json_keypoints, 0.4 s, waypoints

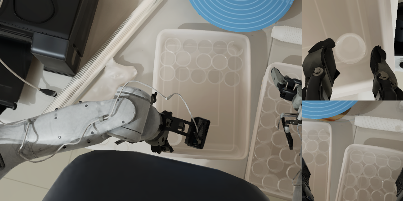R 454 -285 224, 81 12 -58, 15 -99 0, 120. L 267 -39 56, -4 -43 -90, -100 7 1, 46. Camera 183 -1 1029, 17 3 -98, 20 -98 0
{"right": {"points": [357.8, -299.6, 293.5, 444.1, -216.2, 223.6, 464.7, -354.8, 224.0]}, "left": {"points": [271.7, 12.6, 164.2, 234.0, -36.6, 56.2, 300.2, -41.5, 55.7]}}

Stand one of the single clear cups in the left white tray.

{"right": {"points": [357.5, -299.2, 292.4, 443.8, -215.7, 222.4, 464.5, -354.4, 223.0]}, "left": {"points": [294.6, 68.5, 209.1, 272.9, 21.2, 96.1, 335.9, 37.9, 95.9]}}
